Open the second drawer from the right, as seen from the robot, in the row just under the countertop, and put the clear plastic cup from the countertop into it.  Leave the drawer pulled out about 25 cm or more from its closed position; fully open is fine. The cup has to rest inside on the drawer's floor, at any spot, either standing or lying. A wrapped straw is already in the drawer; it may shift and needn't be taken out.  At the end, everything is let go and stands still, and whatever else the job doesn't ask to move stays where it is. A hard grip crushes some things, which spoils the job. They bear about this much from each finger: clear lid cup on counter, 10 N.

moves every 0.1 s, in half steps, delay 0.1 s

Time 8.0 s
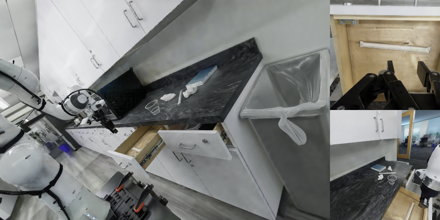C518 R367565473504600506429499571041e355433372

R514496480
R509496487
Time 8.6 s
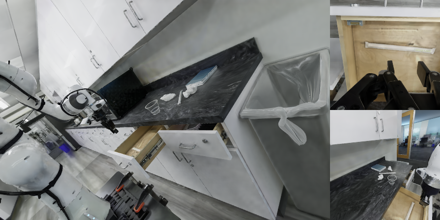C518 R369564470505600505429500570041e353433370

hold
hold
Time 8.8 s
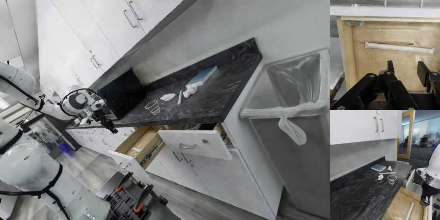C518 R369564470505600505429500570041e353433370

hold
R498502502
R498502502
R498502502
R498502502
R498502502
R498502502
R498502502
R498502502
R498502504
R498500504
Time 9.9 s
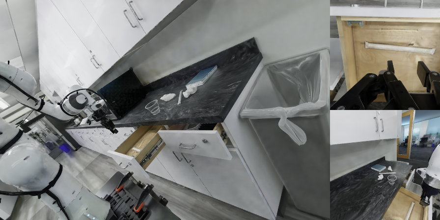C518 R369565470505600505429500570041e353433370

R500500504
R500498504
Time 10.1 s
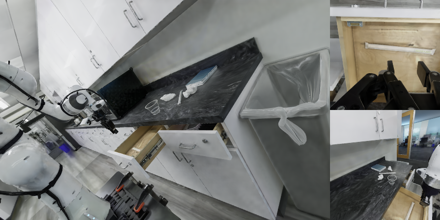C518 R369565469505600505429500570041e353433370

R500498504
R522486522495500494500
R546476537489502491500
R583460563480502484500
